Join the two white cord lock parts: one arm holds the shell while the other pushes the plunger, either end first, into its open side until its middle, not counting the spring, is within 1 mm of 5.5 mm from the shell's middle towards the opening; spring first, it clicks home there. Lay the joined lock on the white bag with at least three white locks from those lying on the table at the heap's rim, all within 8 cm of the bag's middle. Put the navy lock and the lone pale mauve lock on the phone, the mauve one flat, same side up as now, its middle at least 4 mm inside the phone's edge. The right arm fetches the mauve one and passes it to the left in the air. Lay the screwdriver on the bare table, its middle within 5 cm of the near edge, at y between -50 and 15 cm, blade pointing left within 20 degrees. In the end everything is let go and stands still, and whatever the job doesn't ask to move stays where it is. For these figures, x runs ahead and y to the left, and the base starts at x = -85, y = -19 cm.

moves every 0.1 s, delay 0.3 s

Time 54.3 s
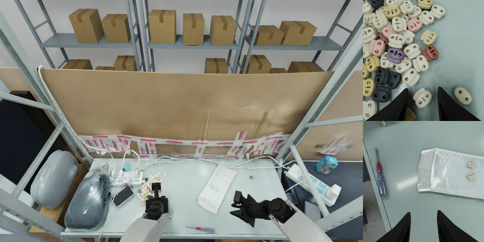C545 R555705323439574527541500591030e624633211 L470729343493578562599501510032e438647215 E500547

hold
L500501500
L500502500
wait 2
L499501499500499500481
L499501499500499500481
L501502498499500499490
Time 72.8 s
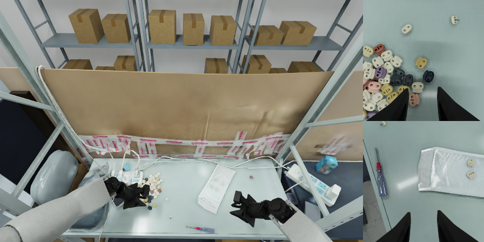C545 R555705323439574527541500591030e624633211 L454718334555584502504500400031e389611251 E500547

L508504499
L504504499
L503504498
L503505498
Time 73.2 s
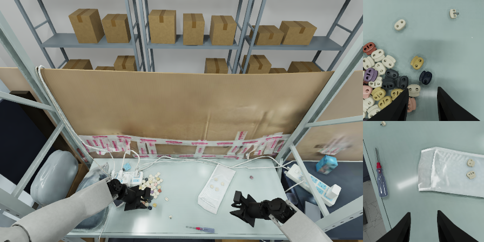C545 R555705323439574527541500591030e624633211 L459721333556583500502499400031e391613252 E500547

L502504497
L501502497
L503501497
L503500498
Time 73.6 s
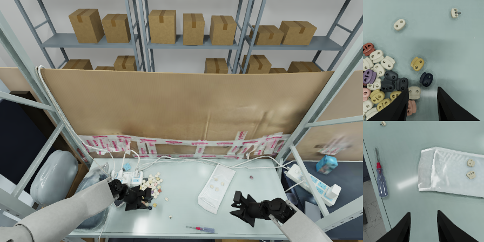C545 R555705323439574527541500591030e624633211 L458722333555583500502499400031e392613252 E500547

L502500498
hold
hold
hold
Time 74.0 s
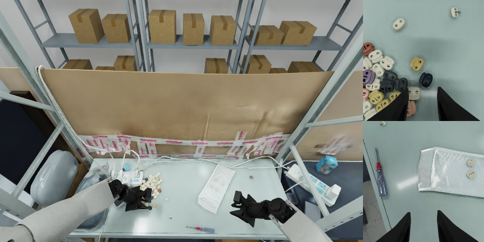C545 R555705323439574527541500591030e624633211 L459723333555583500502499400031e393614252 E500547

L505504499
L509508497
L512509497
L511507496
L506506496
L502507497
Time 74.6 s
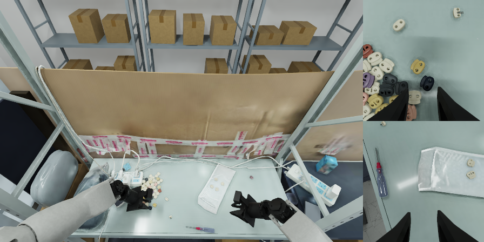C545 R555705323439574527541500591030e624633211 L461724333555583501502500400031e394615253 E500547

L500508498
L500507499
L502506498
L501506498
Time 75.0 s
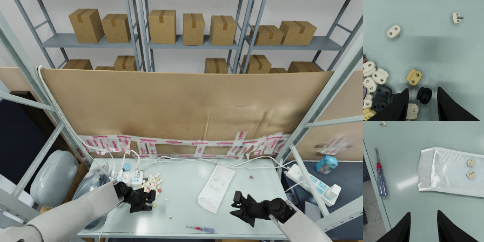C545 R555705323439574527541500591030e624633211 L462727333555583501502500400031e396616253 E500547

L500504498
L500502498
hold
hold
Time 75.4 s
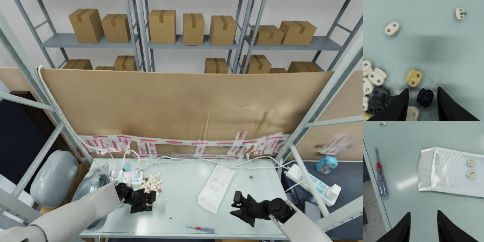C545 R555705323439574527541500591030e624633211 L463729333556583501502500400031e397617254 E500547

hold
hold
hold
hold
hold
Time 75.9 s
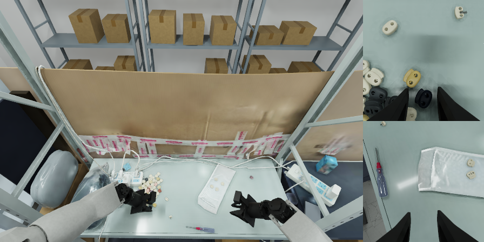C545 R555705323439574527541500591030e624633211 L463729333556583500502499400031e398618254 E500547

hold
hold
L500500500
hold
hold
L500499500500500500481
L500499500500500500481
L500499499500501500489
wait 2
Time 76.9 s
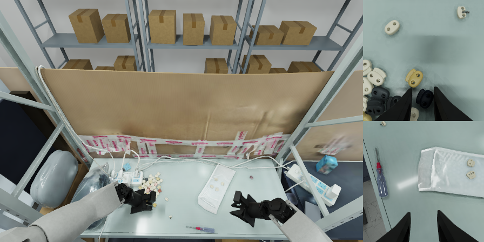C545 R555705323439574527541500591030e624633211 L463729333556583501502500400017e398618254 E500547

hold
L500499500500500500506
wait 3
R494500501500494498500 L499493500500497500500
R489500501499487496500 L499487500500495499500
R484498504499480494500 L496484502500487497500
R484494511500478493500 L491483506500480496500
R484494514501476491500 L482486507500475497500
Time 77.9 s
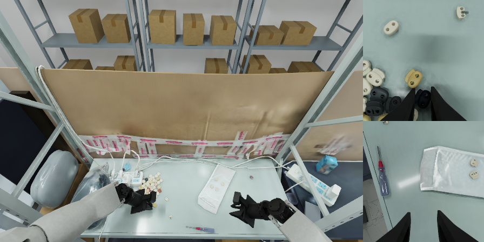C545 R552707320439576520533502594030e625633214 L465729332556583501503500400017e397617252 E500547

R483494514502475491500 L481488504500473497500
R480494513503474491500 L481490503501472496500
R478496511503474491500 L484490502502472495500
R476495511503474492500 L483491504502472496500
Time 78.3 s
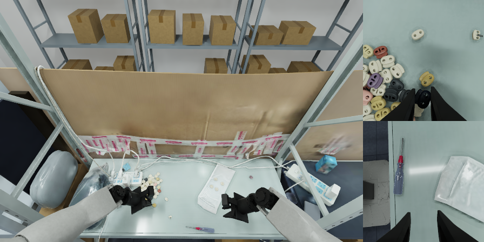C545 R545707321444583499500501600030e624632229 L460722337556580522535501407017e392617244 E500547

R474494511504474493500 L483492503501472496500
R474494512505474493500 L483493504502472496500
R475495510505474493500 L483493505503472496500
R474496509506474494500 L484496504503473497500
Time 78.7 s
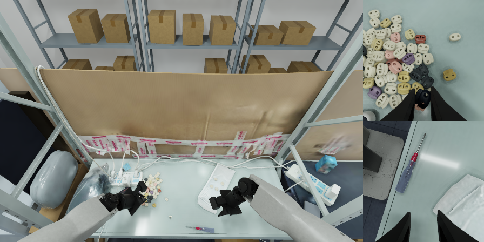C545 R538708321459590483463501593030e619630244 L453719341547575546569501428017e389618234 E500547

R474496509507474494500 L484497505503473497500
R474496509507474494500 L488498506503472497500
R473496508507474495500 L490498506504472497500
R473496508508474496500 L490500507505472497500
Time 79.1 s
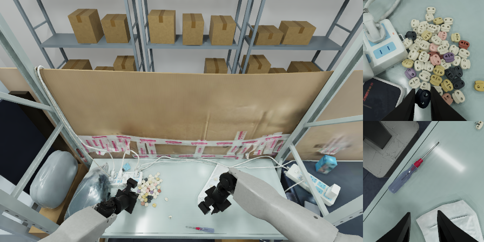C545 R530709323476594478432500573030e612630256 L442716345526571566592503461017e391622225 E500547

R474496508508474496500 L489501508505472497500
R475497507509474497500 L488502508505472498500
R474497507509474497500 L486504508504472499500
R475496506509475498500 L489507507504475499500
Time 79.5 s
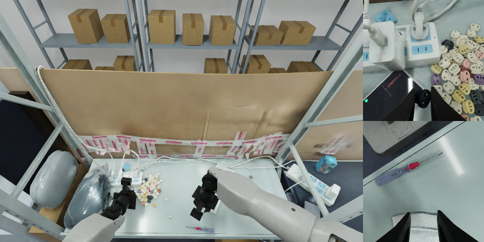C545 R521709324490598481410500544030e604628264 L437716348499565576600502500017e399629220 E500547

R474496506508476499500 L492508507504478499500
R478496506507479500500 L496508504503481500500
R481496506507482501500 L498507504502484500500
R485497506506485501500 L500506504502489499500
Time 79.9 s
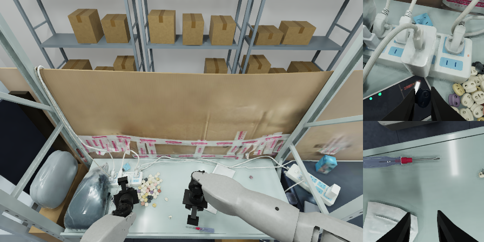C545 R512710325500600491400500510030e599627269 L431719351472560574594502534017e412637219 E500547

R488497504505488500500 L500504506502494500500e522507503
R491497502502493500500 L498500505501497500500e514504501
R494496502 L497499502
R497497502
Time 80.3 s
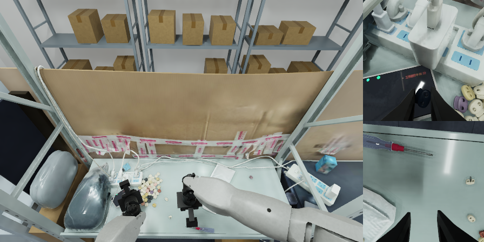C545 R507711326500600499401500489030e596626272 L432723350460559570587501548017e422641220 E500547

R498497502 L498497502
R498497501 L497497502
R498497501 L498497501
R498498501 L499498500
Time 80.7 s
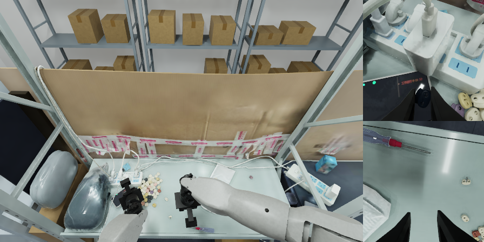C545 R506710326500600499401500486030e595626273 L432723352459559570587500550017e425643221 E500547

hold
L499499501
L499499500
hold
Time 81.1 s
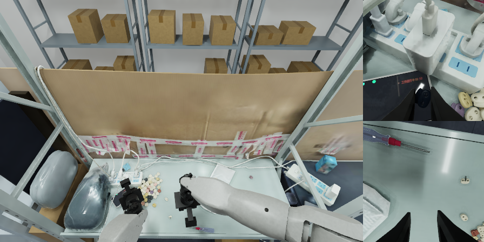C545 R506710327500600500401500486030e595626273 L432723352459559570587500550017e425643221 E500547

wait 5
L500498501
hold
R489499498 L500499500500500500514
R478499497 L500499500500500500509
R460500495 L501491498500503500505
R449503493 L502483497500505500500
R455512493 L505479491499513500500e478492480
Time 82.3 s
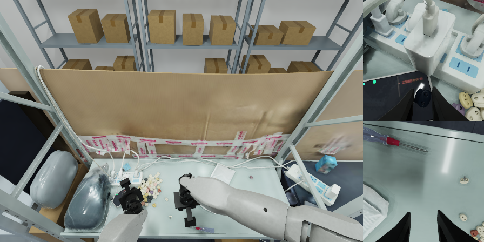C545 R503710327500600499401500486030e591626274 L432723352459559570587500550026e424642220 E500547

R469520495 L508482486498519499500e469487477
R487521497 L511485476496524500500
R501520499 L511485473496527501500
R503513499 L511484472496529501506
